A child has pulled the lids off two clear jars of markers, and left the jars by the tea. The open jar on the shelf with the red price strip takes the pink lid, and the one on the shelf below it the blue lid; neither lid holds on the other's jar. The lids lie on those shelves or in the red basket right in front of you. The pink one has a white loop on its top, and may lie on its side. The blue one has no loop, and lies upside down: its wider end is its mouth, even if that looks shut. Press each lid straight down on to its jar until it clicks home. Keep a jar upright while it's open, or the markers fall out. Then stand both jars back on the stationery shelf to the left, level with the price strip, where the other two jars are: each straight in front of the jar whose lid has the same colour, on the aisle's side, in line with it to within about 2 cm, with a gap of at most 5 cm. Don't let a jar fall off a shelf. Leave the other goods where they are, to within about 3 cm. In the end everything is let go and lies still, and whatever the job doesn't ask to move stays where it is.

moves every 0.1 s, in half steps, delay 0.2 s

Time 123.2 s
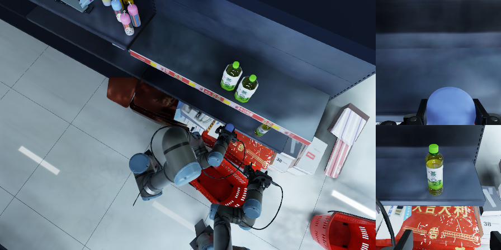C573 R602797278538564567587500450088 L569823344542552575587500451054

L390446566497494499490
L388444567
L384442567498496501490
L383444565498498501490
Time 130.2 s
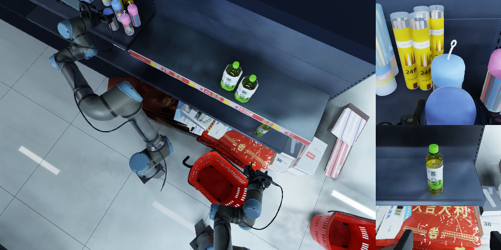C573 R602797278538564567587500450088 L387743493543544578587500452066

L481474467
L468450440
L462440427
L455428413500500500510
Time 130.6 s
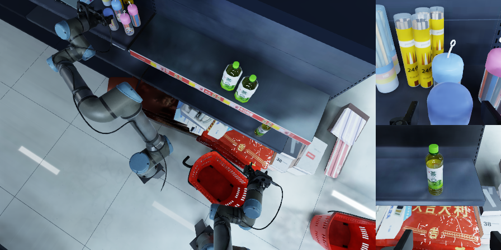C573 R602797278538564567587500450088 L385740489543545578588500452075

L451426410500502500510
L459440427500502500514
L471454445500500500505
L488476475
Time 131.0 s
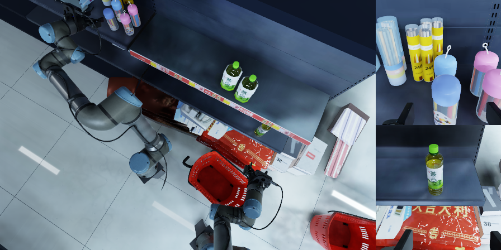C573 R602797278538564567587500450088 L377729474544545578587499451084

L495486489
hold
hold
hold
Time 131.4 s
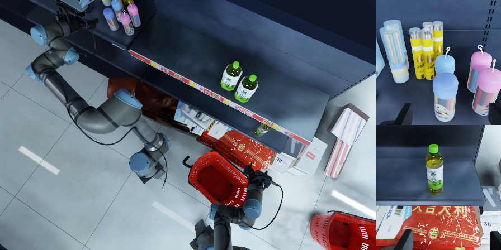C573 R602797278538564567587500450088 L374725469544545578587499452088

hold
hold
hold
hold
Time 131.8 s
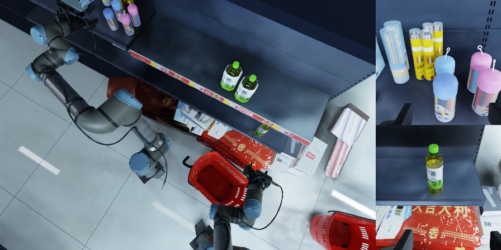C573 R602797278538564567587500450088 L374724469544545578587499452088

hold
hold
hold
hold
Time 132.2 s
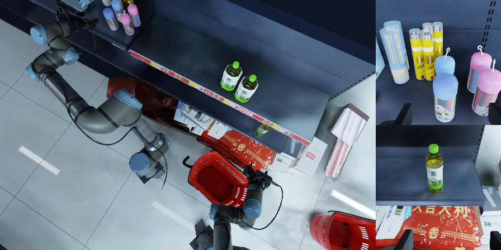C573 R602797278538564567587500450088 L374724469544545578587499452088

hold
hold
hold
hold
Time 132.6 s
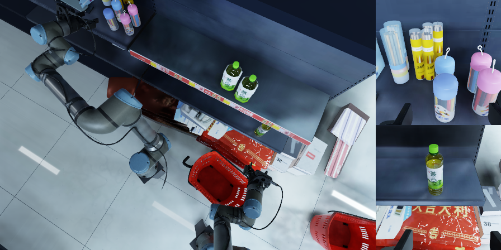C573 R602797278538564567587500450088 L374724469544545578587499452088

done
